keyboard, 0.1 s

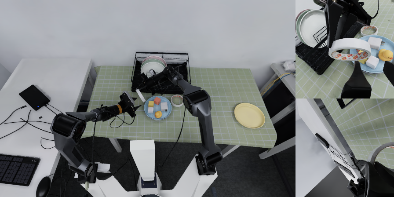R -76 798 601, -82 58 -1, 49 69 -54, 9. L -87 820 515, 67 48 57, 51 26 -82, 44. Camera 978, -2 83 55, 100 3 0

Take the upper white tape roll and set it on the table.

R> a1 x9
